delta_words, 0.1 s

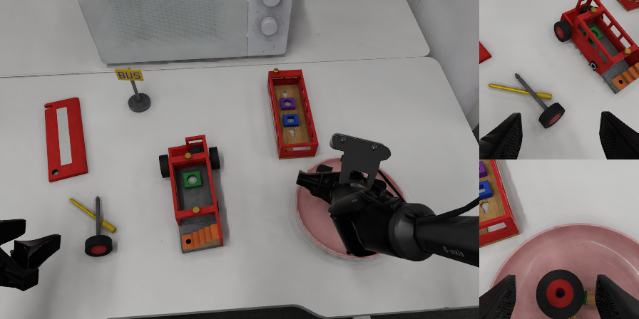R 185 601 338, 18 72 67, 96 3 -29, 61. L -283 512 199, 40 69 61, 90 -15 -41, 59. Camera 693, 0 85 53, 100 0 0

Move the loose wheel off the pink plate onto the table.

R right 3 down 8 cw 1 tipright 1 close 1 L left 7 down 3 near 3 tipaway 1 ccw 2 open 1
